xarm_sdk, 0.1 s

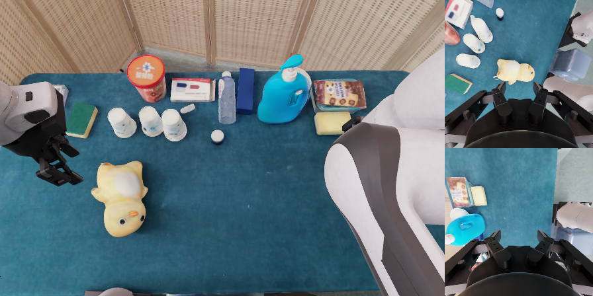R 330 -242 323, 1 2 -100, -100 -2 -1, 85. L 318 308 283, -13 -24 -96, -88 -43 22, 64. Camera 144 -11 859, 38 2 -93, 6 -100 1
right.set_servo_cartesian([329.8, -241.7, 323.4, -179.5, 1.0, -88.7])
right.set_gripper_position(849)
left.set_servo_cartesian([318.4, 308.3, 282.6, 167.1, -8.9, -62.0])
left.set_gripper_position(639)

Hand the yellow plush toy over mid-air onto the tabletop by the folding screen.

left.set_servo_cartesian([317.9, 353.3, 233.2, 149.6, -8.3, -36.2])
left.set_gripper_position(640)
